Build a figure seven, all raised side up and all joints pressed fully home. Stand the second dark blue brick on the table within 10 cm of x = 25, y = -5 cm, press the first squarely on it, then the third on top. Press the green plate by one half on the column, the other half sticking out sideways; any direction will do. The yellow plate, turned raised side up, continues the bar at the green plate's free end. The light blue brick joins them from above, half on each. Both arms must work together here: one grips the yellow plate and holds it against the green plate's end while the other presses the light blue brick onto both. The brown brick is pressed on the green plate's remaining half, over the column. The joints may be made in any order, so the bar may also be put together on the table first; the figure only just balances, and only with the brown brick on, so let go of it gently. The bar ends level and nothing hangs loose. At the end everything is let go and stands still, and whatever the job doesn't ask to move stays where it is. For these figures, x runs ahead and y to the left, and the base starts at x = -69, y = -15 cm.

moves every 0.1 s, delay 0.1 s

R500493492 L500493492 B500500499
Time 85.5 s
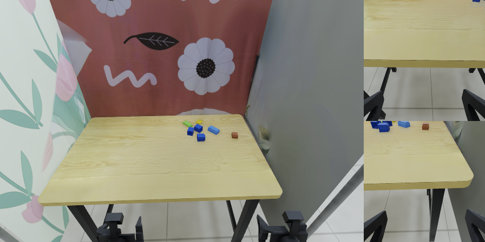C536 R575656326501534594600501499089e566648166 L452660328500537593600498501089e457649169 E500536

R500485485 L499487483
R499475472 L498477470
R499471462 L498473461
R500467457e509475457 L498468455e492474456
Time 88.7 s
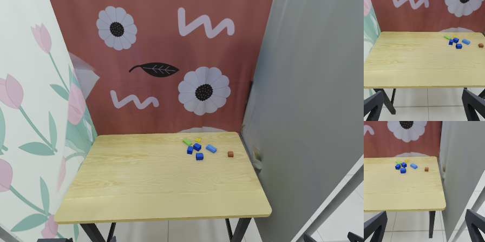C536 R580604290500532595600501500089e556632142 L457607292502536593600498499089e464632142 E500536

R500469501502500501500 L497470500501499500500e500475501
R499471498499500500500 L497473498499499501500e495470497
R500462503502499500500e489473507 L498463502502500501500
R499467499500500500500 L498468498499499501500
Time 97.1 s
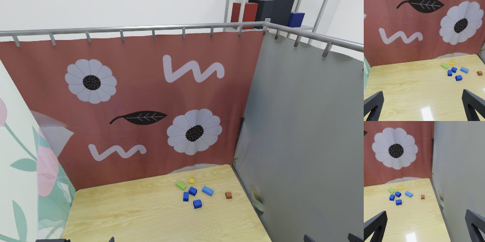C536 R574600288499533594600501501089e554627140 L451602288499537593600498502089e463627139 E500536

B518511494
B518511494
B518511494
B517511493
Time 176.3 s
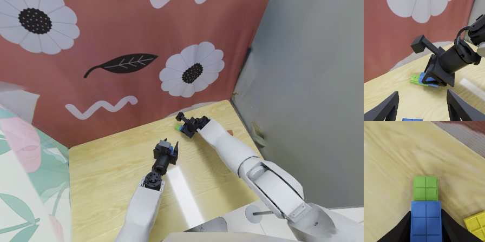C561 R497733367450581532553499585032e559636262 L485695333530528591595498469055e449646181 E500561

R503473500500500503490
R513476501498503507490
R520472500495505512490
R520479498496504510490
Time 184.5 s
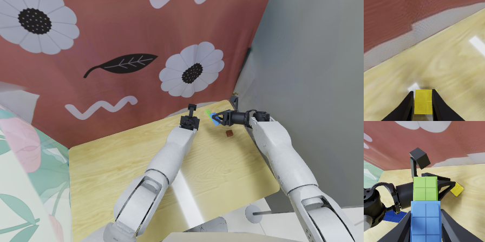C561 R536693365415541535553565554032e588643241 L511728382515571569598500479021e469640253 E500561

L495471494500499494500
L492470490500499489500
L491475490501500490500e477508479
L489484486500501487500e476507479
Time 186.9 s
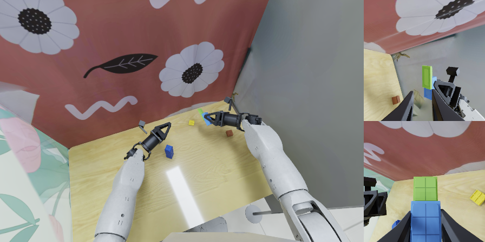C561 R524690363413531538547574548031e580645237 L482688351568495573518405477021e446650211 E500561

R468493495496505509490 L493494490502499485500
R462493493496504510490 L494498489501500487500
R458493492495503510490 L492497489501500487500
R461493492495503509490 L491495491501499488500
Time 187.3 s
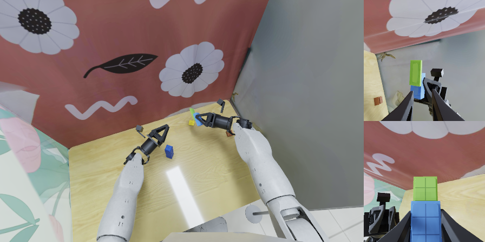C561 R513688361412523542541582540031e571647234 L480686348566481573500403475021e449650210 E500561

R463492494495504510490e477501491 L493496492501499490500
R464492494495505510490e479500491 L495495492501500490500
R474496495496503506490 L497497494500500492500
R474496494497502506490 L496497495501499494500
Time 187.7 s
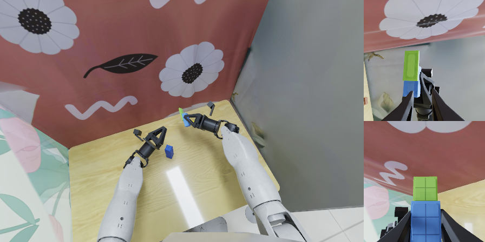C561 R500685359412514546531589532031e562648231 L477686345563473573488404475021e449650209 E500561

R475494496497502507490 L496496495501499493500
R481495497498502505490e496499497 L497496496501500495500
R485497496499502502490e503500497 L497497496501500496500
R491500495499501500490 L497496497501500496500
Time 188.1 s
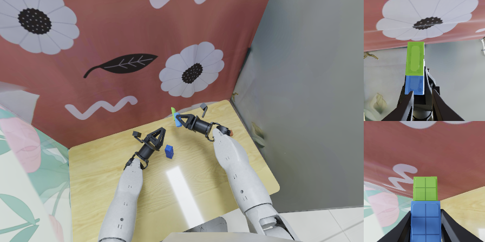C561 R490683357412508548524593529031e556648228 L476685344561469573482405474021e450650208 E500561

R496500498 L497497497501500496500
R493498497 L497497497501499496500
R491497496e506500499 L497497498501499496500
R492497496e509500500 L498497498501500497500e494499499
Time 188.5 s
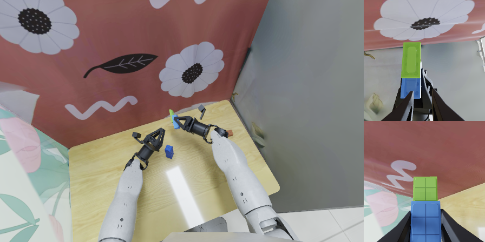C561 R489683356413509549525593527031e557648227 L475685343559467573479406474021e450650208 E500561

R495499496 L499497498e493499499
R499500499 L498497498501500498500
R497499499 L497497498
R495499497 L498496499
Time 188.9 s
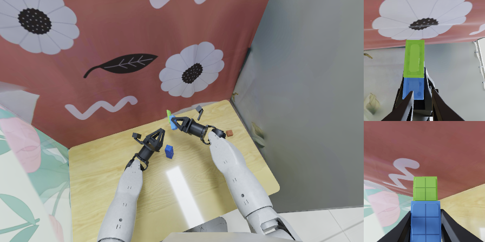C561 R486682354413508548524593528031e559649226 L475685342559465573477406474021e449650208 E500561

R496500497e508499501 L499497499
R496499498e510499502 L499497499
L499497499
R503500502 L499498499
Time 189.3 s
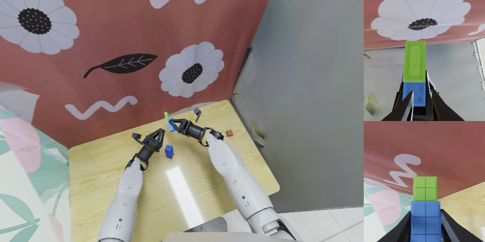C561 R484683352413508548524593527031e560649226 L475684342558464573476407473021e449650208 E500561

R502499502
R500498502
R500498502
R500498501
R500498501
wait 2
R509499502 L502502502499500503531
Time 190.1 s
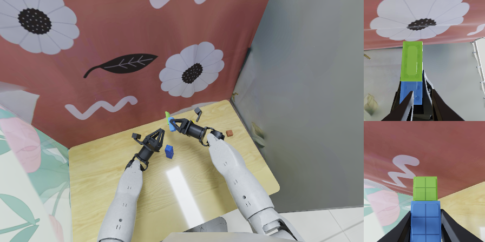C561 R485683353413509548525593527031e561649226 L474684342558464573476407473021e449650208 E500561

R519499505 L505504505499500507531
R532499508 L508508507499500511517
R539498509 L510510509499501514500
R534499507 L509507509499501513500
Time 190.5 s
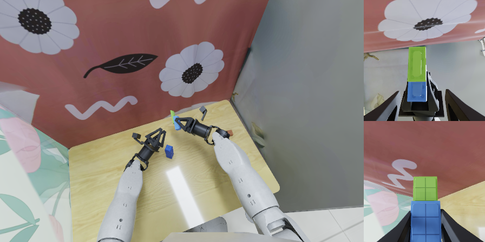C561 R493683355413509549525593527031e565649227 L475687343560470574485405474051e449650208 E500561

R532499507 L510506510499501513500
R533498507 L511507510499501514500
R535497508 L511509509499501514500
R538498509e527495508 L510508510499500514500
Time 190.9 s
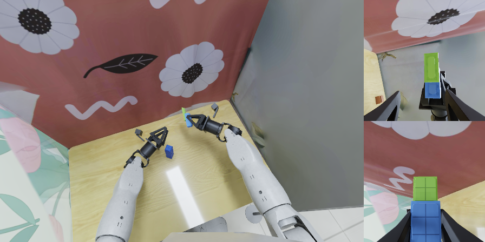C561 R505682358413509549525593528031e573648228 L479691346565482574502403475051e447650210 E500561

R539500508e529494509 L510509510498500515500
R538501508 L511508509499501514500
R532500506 L512509511499501516500
R527499505 L512513513498501520500
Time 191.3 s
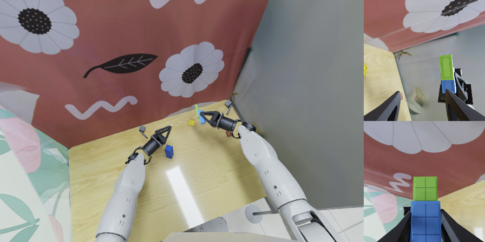C561 R521682362413509549526592528031e582647231 L483695350567497574521405477051e446650211 E500561

R515499503 L514511515499501520500
R505500501 L514510515499500520500
Re508497502 L513511515499500521500
R499499499e509497502 L514511514499501520500
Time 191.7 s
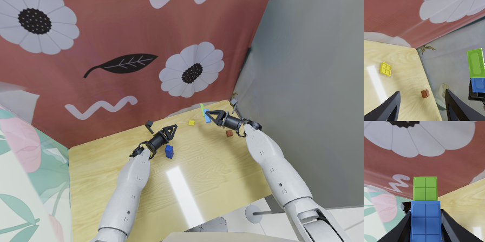C561 R526681363413509549525593528031e585646232 L488702355566518573547414479051e446649215 E500561

L513511514499501520500
R503500501 L512510515499500520500
L512510515500500520500
R498500499 L513510515500500520500
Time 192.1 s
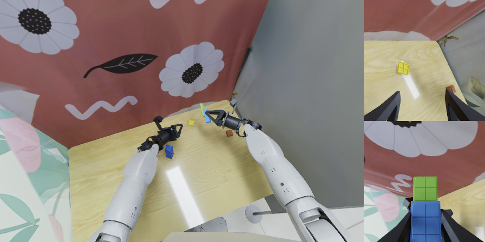C561 R526681362413508548524593528031e587645233 L493708359558538572570431480051e447649219 E500561

Re509497502 L513511516499500520500
Re510496503 L514511515499501520500
R502499500 L515511515499501520500
R502498502 L514511515499500520500e518497520
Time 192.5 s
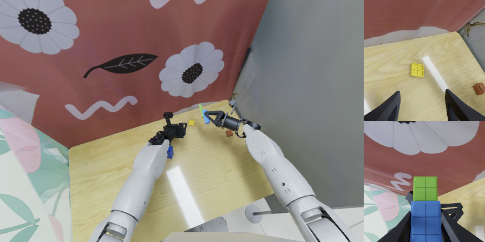C561 R525682362413509548524593528031e589645233 L498713364546554571586454480051e450649225 E500561

L514510515499500520500e520496520
R498499499 L516508513499500518500
L513504510499500511500
L507503510500500509500
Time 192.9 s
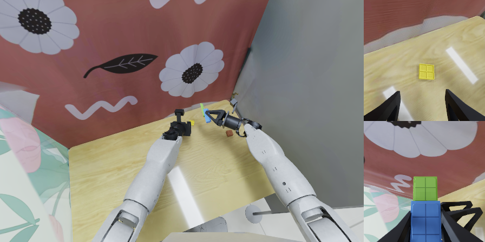C561 R526681363413508549525593528031e589645233 L503719369531565570595476480051e456648232 E500561

Re508497502 L505504508500500511500
Re508496503 L502505507499499511500
R502499501 L505502506500500508500
R502498501 L508500505500500506500
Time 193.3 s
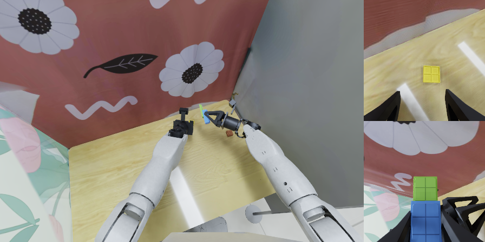C561 R525682362413508548524593528031e591644234 L504721371522569569597488480051e459647237 E500561

L505501505500500506500
L503502506500500507500
L504502506500500508500
L503499505500500505500
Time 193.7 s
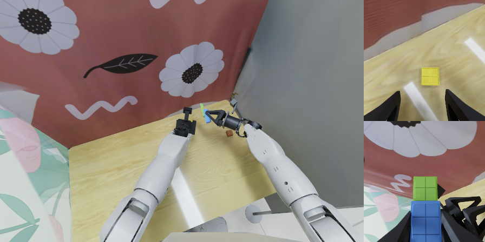C561 R526681362413509549525593528031e591644234 L506723373517571568598496480051e461646240 E500561

L503497503
Re505497502 L500498501
Re505497502 L500498501
R502499501 L499498501
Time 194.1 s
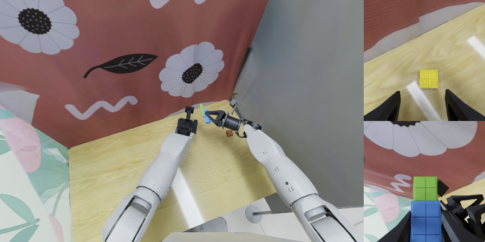C561 R525682362413509548524593527031e592644234 L507723373516571568598498480051e463645241 E500561

R502498502
hold
hold
hold
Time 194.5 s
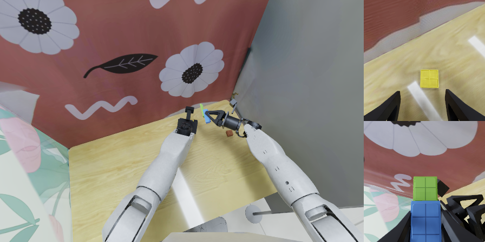C561 R526681362413509548524593528031e593644234 L507723373515571568598499480051e463645241 E500561

hold
hold
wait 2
L503506502
L505512505
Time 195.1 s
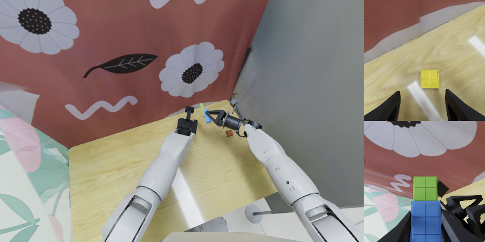C561 R526681363413509549525593528031e593644234 L507723374515571568598499480051e463645242 E500561

L508517508
L511516509501501499500
L511513509
L508507506
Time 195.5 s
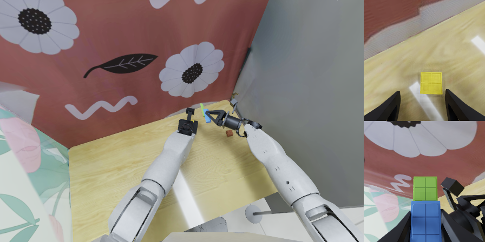C561 R526681363413508549525593528031e593644234 L508730376513571569598500481051e467643247 E500561

L507505506
L506506506
L507506506e502492515
L507503505e499494512
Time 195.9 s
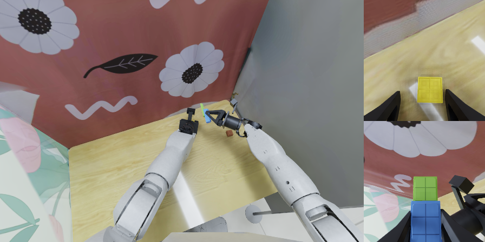C561 R526681363413508549525593528031e593644234 L509734378514571569598500480051e470640252 E500561

L502501506
L498502507
L499503505
L502503503
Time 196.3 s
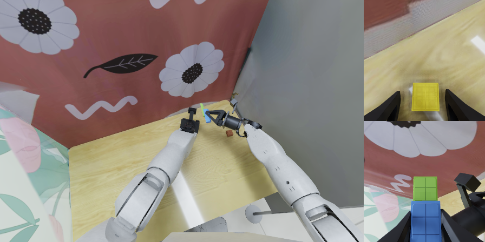C561 R526681363413508549525593528031e593644234 L510736380514571569598501480051e471638257 E500561

L507501503
L507500502
L505499501
L503499500
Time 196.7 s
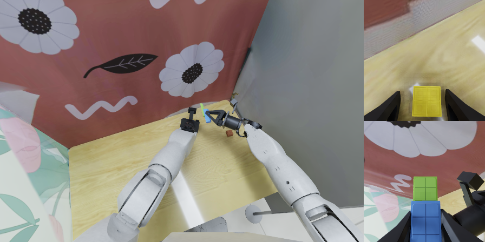C561 R526681363413508549525593528031e593644234 L510737381513571569598501480051e472637259 E500561

L503499499
L502499499
hold
hold
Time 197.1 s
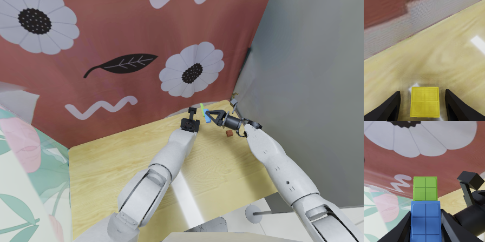C561 R526681363413508549525593528031e593644234 L511737381514571569598501479051e472637259 E500561

hold
hold
L500499500500501500470
L501499500500501500470
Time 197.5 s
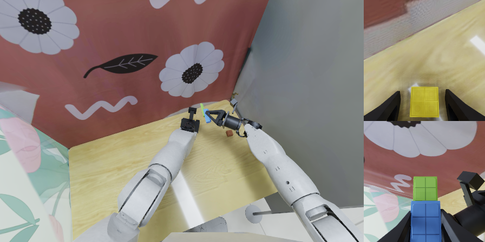C561 R526681363413508549525593528031e593644234 L511737381515571569598500479044e472637259 E500561

L501499500500500500484
L500499500500500500492
L499499500500500500492
L499499500500500500492
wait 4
L500491500
L500483500
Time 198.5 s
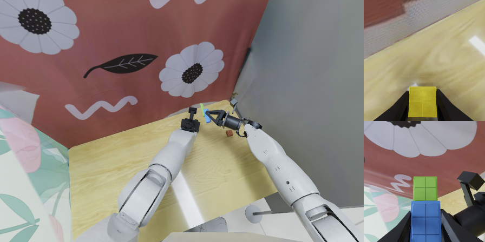C561 R526681363413508549525593528031e593644234 L512736381516571569598499478030e472637258 E500561

L498472500
L495466499
L494470499
L492471495500499496490
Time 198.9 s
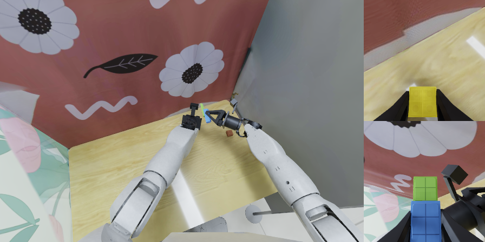C561 R526681363413508549525593528031e593644234 L513724381517571569597498477030e466641252 E500561

L489470491500499491490
L488475491501499491490
L485482488501499488490
Re505497502 L486484484500500483490
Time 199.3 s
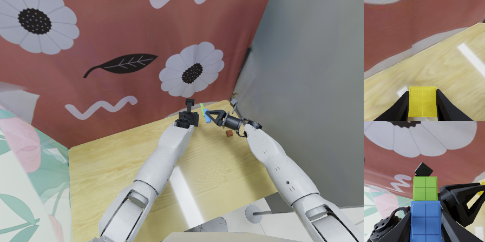C561 R526681363413508549525593528031e593643234 L510713379525568570597487479030e459644244 E500561

Re506497502 L484483482501500481490
L480485483501499482490
L482485483501499482490
L485483483501499482490
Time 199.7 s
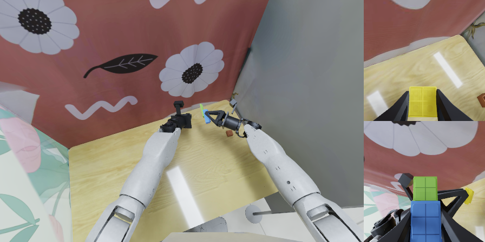C561 R525681362413508548524593528031e594643235 L505706373542558570589461479030e452647234 E500561

L485482483501499482490
L485482483502500481490
L485483483502500481490
L483485484501499482490
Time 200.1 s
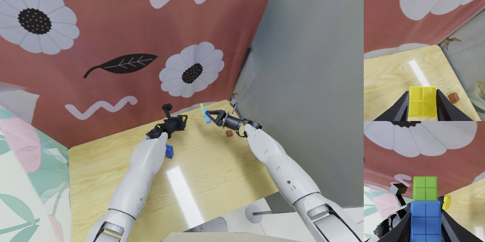C561 R526681363413509549525593528031e594643235 L500698366556542571575437478030e447649224 E500561

L484486484501499482490
L486488484501499481490
L486491483500499481490
L485493483500500482490
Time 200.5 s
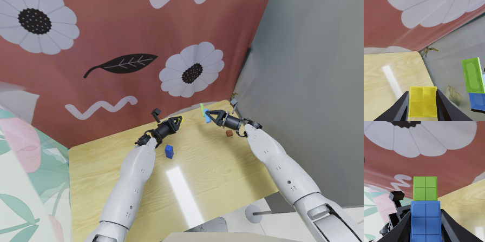C561 R526681363413508549525593528031e594643235 L493691361565523573555419477030e445649217 E500561

L486495484501500482490
L486497484501499481490
R493499498 L484499484500499481490
R486500497e497500501 L486499484500500481490
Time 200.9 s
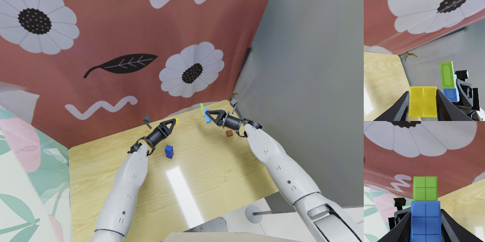C561 R526681363413509549525593528031e594643235 L487687355568503573530408475030e444649213 E500561

R473501495e490502499 L488498485500500482490
R464501493 L488497486500499482490
R472497495 L492498490500499489490
R469498493 L495500492500500491490
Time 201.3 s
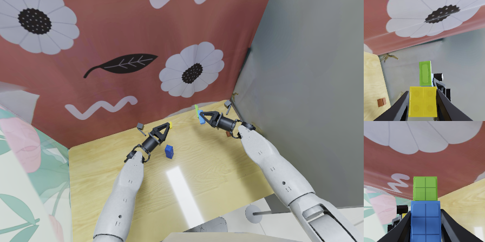C561 R517682362413509549525593527031e591644235 L481686349566485573506403475030e445649210 E500561

R467501493500499501490 L494497491501500489490
R467501494 L492497493500499489490
R463501492 L493498494500499491490
R462501492 L494499493500500491490
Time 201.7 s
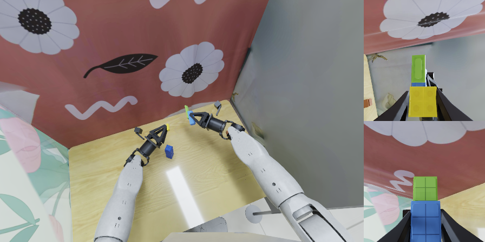C561 R506682360413508548524593528031e585645235 L478685346563475573493404474030e446650209 E500561

R472500494 L496499495500500494490
R475500494e481503496 L496499496500500495490
R477501495e481502496 L496498496500500494490
R483502495 L497499497500499496490
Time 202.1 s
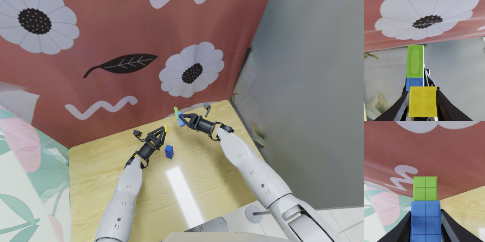C561 R494681358412508548524593529031e578646234 L476684344561470573484405474030e447650208 E500561

R485501494 L498499497500499497490
R488501493 L498498497500500496490
R491502493 L498498498500500497490
R492502492 L498500499500500498490
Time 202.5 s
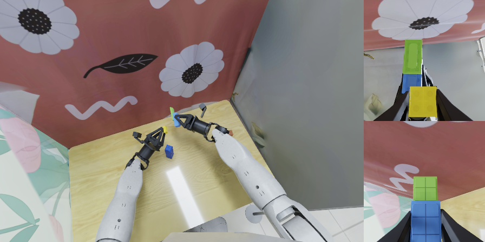C561 R490682357413508548524593528031e575647234 L476684343559467573480406474030e447650208 E500561

R490500492 L498499499500500498490
R491499493
R492499494 L499498499500499498490
R493499494 L498498499
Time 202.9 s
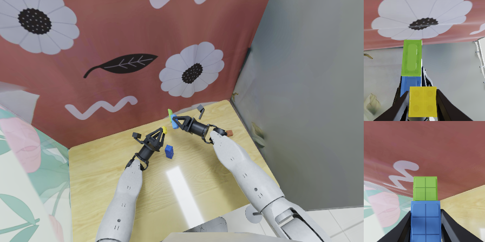C561 R487682356413508548524593528031e574647232 L475684342559466573478406474030e447650208 E500561

R494500494 L499499499500500498490
R494500494
R494500494
R495500495
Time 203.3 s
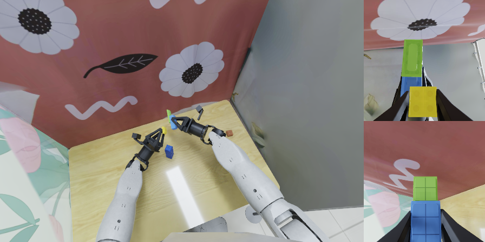C561 R486682355413508548524593528031e573648232 L475684342558465574476406474030e447650207 E500561

R496500496
R497500497
R498500497
R498500497
R498500498
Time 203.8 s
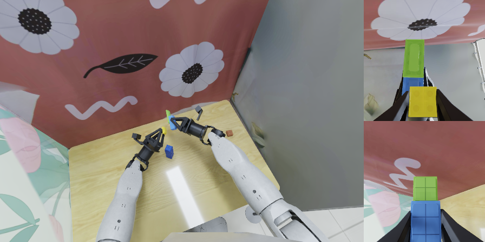C561 R485682354413508548524593528031e573648231 L475684342558465574476406474030e447650207 E500561

hold
hold
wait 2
R499498498499501500490
R497497495
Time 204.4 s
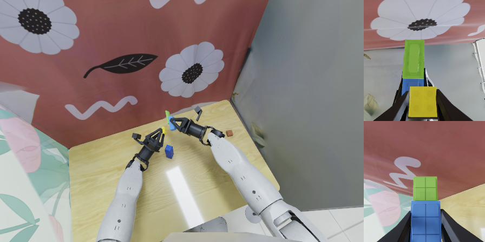C561 R485682353413508548524593528031e573648231 L475684342558465574476407474030e448650207 E500561

R493496492
R493497494
R495497496499500500490
R496497497
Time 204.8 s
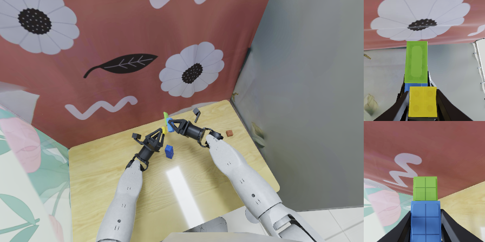C561 R483682351413509549525593527031e572648228 L475684342558465574476407474030e448650207 E500561

R496497497
R496498497
R497498497
R498498498
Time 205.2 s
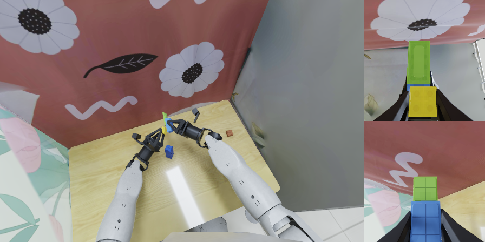C561 R481681350413509549525593526031e571648228 L475684342558465574476407474030e448650207 E500561

R498499499
R498499499
R498499499
R499499499
hold
